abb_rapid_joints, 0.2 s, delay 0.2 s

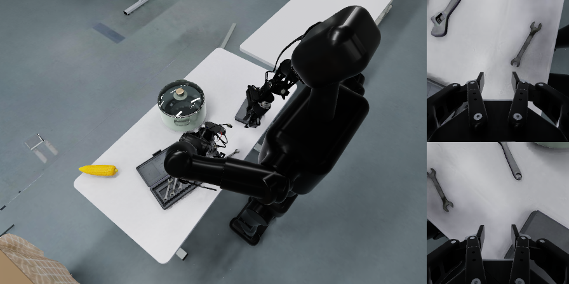R joints 82 -37 -28 113 -72 15 -26, 303 -128 84, 28 29 -91, 72 -69 0, 43. L joints -85 25 26 -94 101 -31 -7, 314 113 71, 7 -26 -96, -97 -24 -1, 49. Camera -53 507 1113, 34 -37 -86, -75 -66 -1
T_ROB_R: MoveAbsJ [82.0,-36.6,-27.6,113.0,-72.3,14.6,-25.9], vmax, fine, tool0;
T_ROB_R: g_MoveTo 43.0;
T_ROB_L: MoveAbsJ [-84.7,25.0,25.8,-93.7,100.5,-31.4,-7.3], vmax, fine, tool0;
T_ROB_L: g_MoveTo 48.5;

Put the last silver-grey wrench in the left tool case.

T_ROB_R: MoveAbsJ [81.7,-44.0,-28.8,114.4,-71.3,13.2,-25.7], vmax, fine, tool0;
T_ROB_R: g_MoveTo 43.8;
T_ROB_L: MoveAbsJ [-84.6,24.9,25.7,-93.6,100.5,-31.4,-7.3], vmax, fine, tool0;
T_ROB_L: g_MoveTo 49.7;
